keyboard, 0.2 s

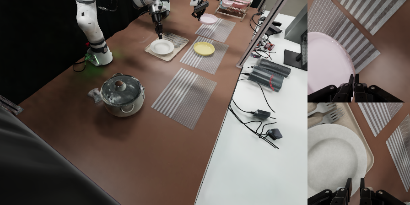R 58 636 1055, 24 77 -60, 25 -64 -73, 18. L 438 645 1373, 35 93 8, -91 36 -19, 5. Camera 762, 0 84 55, 100 0 0

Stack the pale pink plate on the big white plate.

R> d9 s20 i3 e3 j1 x1 L> a28 s4 e2 x5
